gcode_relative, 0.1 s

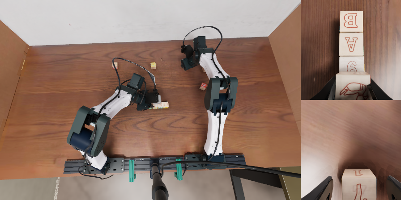R 565 -219 26, 38 18 -91, 43 -90 0, 54. L 306 2 51, 0 -57 -82, -100 0 0, 29. Camera 44 15 864, 33 -1 -94, -4 -100 -1

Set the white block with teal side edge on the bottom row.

T1 G91 G1 X0.0 Y0.0 Z0.0 A0.0 B0.0 C0.0 S53.6
T2 G91 G1 X0.0 Y0.0 Z0.0 A0.0 B0.0 C0.0 S19.2
